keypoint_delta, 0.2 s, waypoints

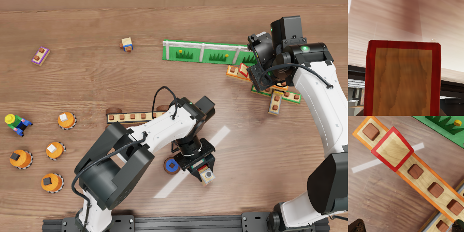R 243 736 381, -5 93 35, 90 -11 43, 58. L 86 841 119, 39 71 -58, 84 -2 54, 31. Camera 903, 0 94 33, 100 0 0

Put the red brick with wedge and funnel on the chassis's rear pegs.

R500500500503499502495500498 L502475503477499482528503521
